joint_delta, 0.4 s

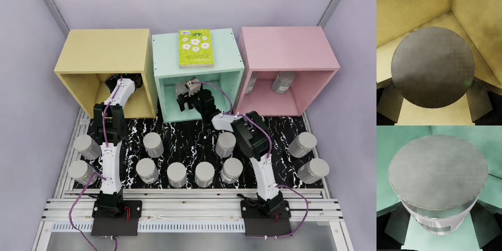R joints 31 127 77 38 -4 -2, 518 30 101, 79 58 -20, 59 -81 -1, 81. L joints -6 139 120 -35 -55 -45, 574 375 104, 42 78 -46, 87 -50 -4, 80. Camera -144 4 974, 49 1 -87, 0 -100 -1

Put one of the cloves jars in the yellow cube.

R493530553492483493469 L503560615430459466470
